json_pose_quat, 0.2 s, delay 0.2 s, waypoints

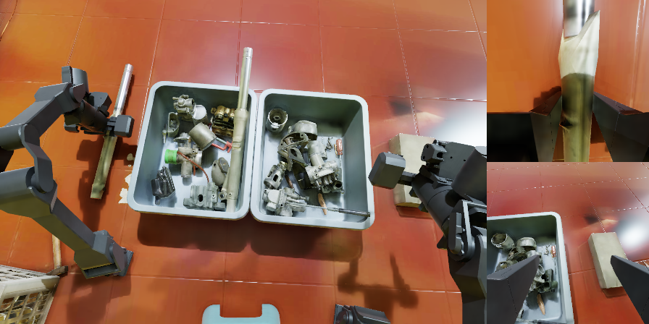R 349 -302 278, 74 1 -67, 1 -100 0, 85. L 352 468 23, 12 1 -99, 13 -99 0, 28. Camera 101 -10 784, 31 7 -95, 23 -97 1
{"right": {"position": [0.349, -0.302, 0.278], "rotation": [0.003, -0.913, -0.005, -0.407], "gripper": 0.085}, "left": {"position": [0.352, 0.468, 0.023], "rotation": [0.002, -0.996, -0.067, -0.060], "gripper": 0.028}}

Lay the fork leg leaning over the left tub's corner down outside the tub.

{"right": {"position": [0.349, -0.302, 0.279], "rotation": [0.003, -0.913, -0.005, -0.408]}, "left": {"position": [0.352, 0.467, 0.014], "rotation": [0.002, -0.996, -0.065, -0.060], "gripper": 0.062}}
